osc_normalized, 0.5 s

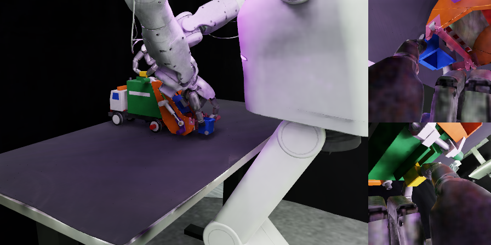R 552 12 195, -1 51 -86, -100 -3 0, 24, tips -38 -79 198, -35 -110 197, -18 -75 99, 1 -78 91, 19 -87 80. L 306 5 60, 3 -12 -99, 5 -99 12, 41, tips -47 71 199, -45 121 199, -17 75 101, 3 76 93, 21 82 84. Camera -227 922 338, 54 -80 -26, -83 -56 0

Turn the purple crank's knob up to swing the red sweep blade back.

[0.000, 0.000, 0.000, 0.000, 0.000, 0.000, 0.99, 0.000, 0.000, 0.000, 0.000, 0.000, 0.000, 0.000, 0.000, 0.000, 0.000, 0.000, 0.000, 0.000, 0.000, 0.000, -0.006, 0.034, 0.222, 0.000, 0.000, 0.000, 0.08, 0.000, 0.000, 0.000, 0.000, 0.000, 0.000, 0.000, 0.000, 0.000, 0.000, 0.000, 0.000, 0.000, 0.000, 0.000]
